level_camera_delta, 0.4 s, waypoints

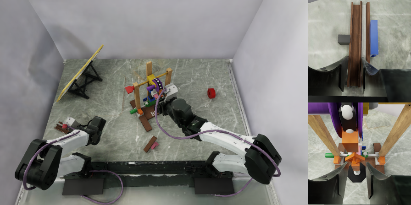R 42 767 470, -48 25 84, 87 -1 50, 36. L -398 936 356, -81 46 36, 40 -3 92, 26. Camera 963, 1 86 51, 100 -1 0

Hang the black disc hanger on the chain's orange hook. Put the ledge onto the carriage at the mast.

R530488461498499496501 L500454500499499501474
